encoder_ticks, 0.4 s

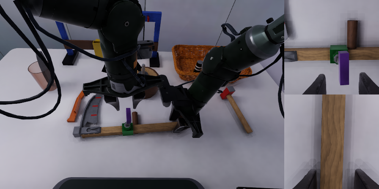R joints 24 109 -43 31 31 -101, 226 -135 21, -8 26 -96, 99 14 -4, 37. L joints -55 106 -75 7 61 -68, 216 12 133, 8 -1 -100, 14 -99 3, 34. Camera -19 -18 439, 65 -3 -76, 0 -100 3
2323,3285,1561,2402,2402,901,37,1426,3249,1198,2122,2737,1272,34

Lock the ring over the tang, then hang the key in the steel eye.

2323,3285,1561,2402,2402,901,38,1418,3259,1197,2123,2740,1267,34
